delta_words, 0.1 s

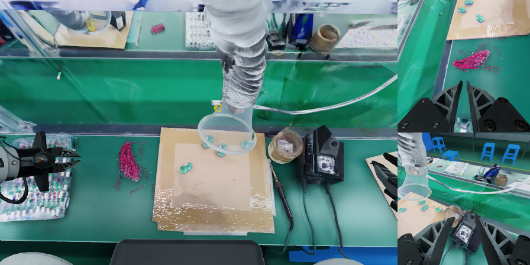R 397 531 133, -30 59 75, 93 2 36, 38. L -343 693 183, 51 81 30, 12 28 -95, 12. Camera 840, 0 94 35, 100 0 0

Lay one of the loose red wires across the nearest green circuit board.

R right 0 close 1 L right 39 down 13 away 17 tipaway 3 cw 9 close 1
